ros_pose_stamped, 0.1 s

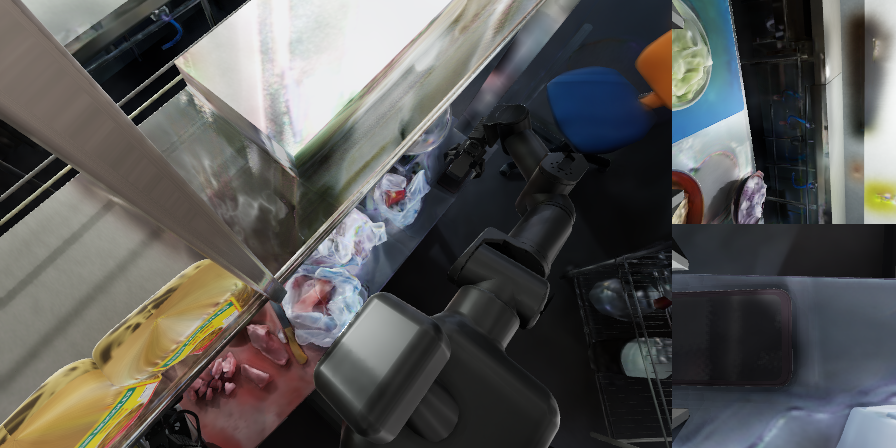R 196 -687 23, 0 0 -100, 100 5 0, 94. L 462 334 217, 93 -25 -28, -26 -97 -1, 107. Camera 149 18 1108, 21 -24 -95, -76 -65 0
right_pose: {position: {x: 0.1960, y: -0.6867, z: 0.0234}, orientation: {x: -0.690, y: -0.724, z: 0.000, w: 0.001}}
right_gripper: {position: 0.0943}
left_pose: {position: {x: 0.4622, y: 0.3339, z: 0.2170}, orientation: {x: 0.794, y: -0.107, z: 0.593, w: 0.076}}
left_gripper: {position: 0.1066}

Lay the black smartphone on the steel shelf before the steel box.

right_pose: {position: {x: 0.1952, y: -0.6858, z: 0.0175}, orientation: {x: -0.690, y: -0.724, z: -0.001, w: 0.003}}
right_gripper: {position: 0.0937}
